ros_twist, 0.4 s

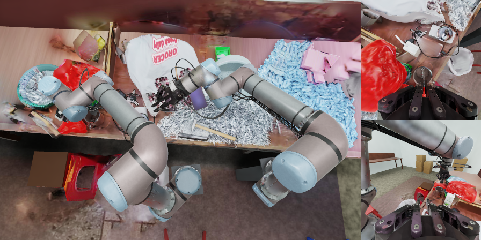R 327 368 304, -31 81 -50, 93 36 1, 20. L 387 737 177, 0 0 -100, -93 -36 0, 6. Camera 10 283 1208, 27 -2 -96, -9 -100 0

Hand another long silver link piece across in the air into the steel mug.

right_twist: {linear: {x: 0.000, y: 0.000, z: 0.000}, angular: {x: 0.00, y: 0.00, z: 0.00}}
right_gripper: {position: 0.020}
left_twist: {linear: {x: 0.001, y: -0.002, z: 0.001}, angular: {x: 0.00, y: 0.00, z: 0.00}}
left_gripper: {position: 0.000}
